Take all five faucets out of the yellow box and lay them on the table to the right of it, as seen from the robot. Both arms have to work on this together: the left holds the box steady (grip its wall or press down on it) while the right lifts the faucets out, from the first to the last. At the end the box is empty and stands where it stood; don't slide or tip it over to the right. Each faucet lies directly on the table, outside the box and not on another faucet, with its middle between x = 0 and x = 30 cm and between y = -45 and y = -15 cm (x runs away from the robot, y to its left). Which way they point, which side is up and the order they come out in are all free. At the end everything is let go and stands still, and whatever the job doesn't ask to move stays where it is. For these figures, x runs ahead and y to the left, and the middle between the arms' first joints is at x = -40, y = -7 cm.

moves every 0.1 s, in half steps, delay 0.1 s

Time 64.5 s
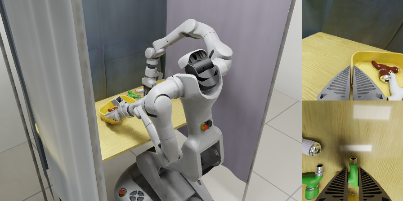C534 R495804692488597481563493423030e569673679 L433792640434556551556491582004e514763520

hold
hold
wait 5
R500468500
R499438502
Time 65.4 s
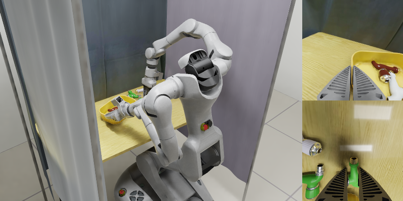C534 R495803692487597481563494423031e570671679 L433792640434556551556491582004e514763520

R487410500506498500500
R474398494511494499500
R449428483511492499500
R431464476511492499500
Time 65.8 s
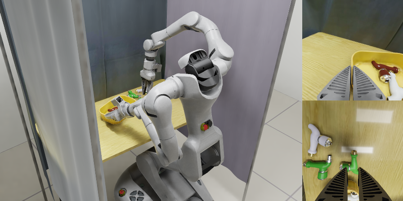C534 R492787692489598487566497425031e569661677 L433792640434556551556491582004e514763520

R430486472511492499500e434486470
R456496481506496500500e456490478
R455498485506496500500
R439498480510494501500
